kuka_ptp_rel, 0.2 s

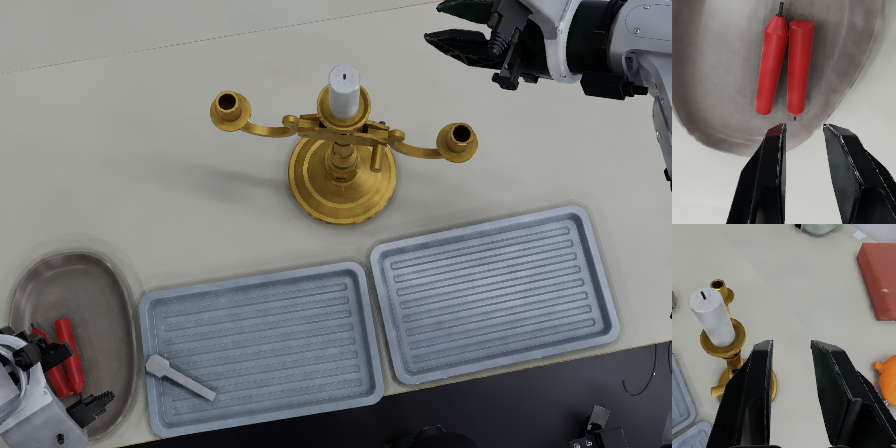R joints -90 -50 22 22 30 64 56, 403 -82 265, 49 72 -50, 82 -57 -1, 22. L joints -33 84 -16 11 46 -65 -50, 251 316 60, 25 10 -96, -38 93 -1, 21. Camera 142 50 822, 22 -4 -97, -19 -98 0

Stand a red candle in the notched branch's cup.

R: GRIP(22.8)
L: PTP_REL {A1 4.07, A2 -1.08, A3 2.18, A4 -2.90, A5 5.94, A6 2.74, A7 4.29}
L: GRIP(21.4)
